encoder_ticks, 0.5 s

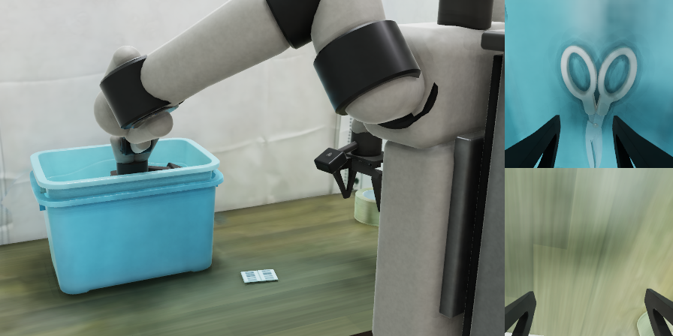R joints -54 73 -74 -141 -6 57 -58, 303 -184 140, -1 0 -100, 100 0 -1, 89. L joints -54 32 -59 -74 -19 18 -64, 562 167 89, 15 -4 -99, -97 21 -15, 44. Camera -472 627 539, 78 -56 -29, -58 -81 0
1429,2884,1201,444,1979,2700,1386,89,1428,2410,1371,1207,1829,2249,1323,44

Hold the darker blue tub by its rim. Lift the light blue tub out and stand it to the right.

1352,2846,1152,481,1998,2666,1389,50,1338,2469,1370,1127,1884,2281,1240,45
